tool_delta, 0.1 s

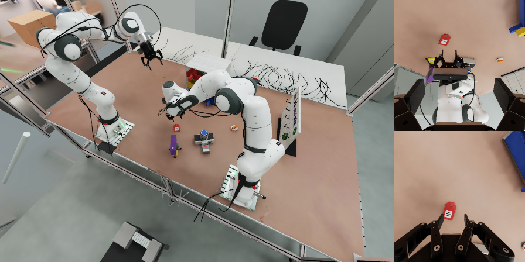R -149 974 827, 5 99 9, 90 -8 42, 61. L -282 695 1065, 41 79 -46, 84 -13 53, 88. Camera 1069, 0 81 59, 100 0 0

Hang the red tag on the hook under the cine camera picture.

R473486513504496509501 L500500500
